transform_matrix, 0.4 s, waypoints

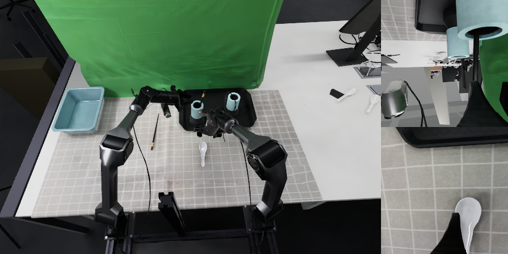R 355 -102 102, 20 12 -97, -3 -99 -12, 63. L 494 -25 209, 25 -85 -46, 96 26 5, 23. Camera -146 -21 950, 55 0 -84, -4 -100 -2
right matrix: 0.980 -0.027 0.197 0.355 -0.050 -0.992 0.115 -0.102 0.193 -0.123 -0.974 0.102; gripper: 0.063
left matrix: -0.075 0.965 0.252 0.494 0.460 0.258 -0.850 -0.025 -0.885 0.052 -0.463 0.209; gripper: 0.023

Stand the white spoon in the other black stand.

right matrix: 0.997 -0.070 0.033 0.305 -0.071 -0.996 0.044 -0.081 0.030 -0.046 -0.998 0.100
left matrix: 0.136 0.956 0.261 0.472 0.656 0.111 -0.747 0.006 -0.743 0.273 -0.612 0.183; gripper: 0.024
